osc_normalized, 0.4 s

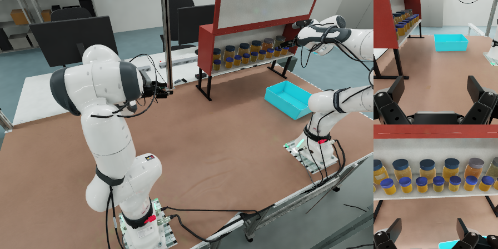R 469 -608 454, 79 -5 -61, -6 -100 0, 88. L 489 177 343, 3 -98 -19, -100 -3 0, 88. Camera -399 491 950, 66 -31 -69, -42 -91 1

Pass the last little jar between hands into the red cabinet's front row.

[0.003, -0.001, 0.000, 0.004, 0.000, -0.001, -0.99, 0.000, 0.000, 0.000, 0.000, 0.000, 0.000, -1.00]
